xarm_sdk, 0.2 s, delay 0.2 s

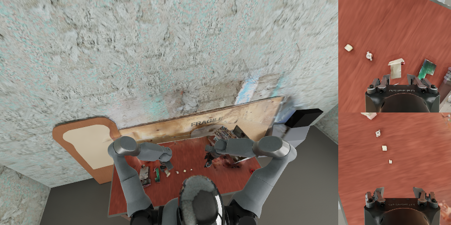R 410 -192 136, 6 25 -97, 97 -26 -1, 69. L 382 132 81, 0 0 -100, -49 87 0, 41. Camera -94 80 1293, 69 0 -72, -3 -100 -3
right.set_servo_cartesian([409.7, -192.0, 136.4, -179.6, -14.9, 74.7])
right.set_gripper_position(576)
left.set_servo_cartesian([381.8, 132.1, 80.8, 179.9, 0.4, -150.4])
left.set_gripper_position(345)

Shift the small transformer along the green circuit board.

right.set_servo_cartesian([409.7, -192.0, 136.3, -179.6, -14.9, 74.7])
right.set_gripper_position(584)
left.set_servo_cartesian([380.8, 181.0, 107.8, 180.0, 0.4, -150.4])
left.set_gripper_position(584)
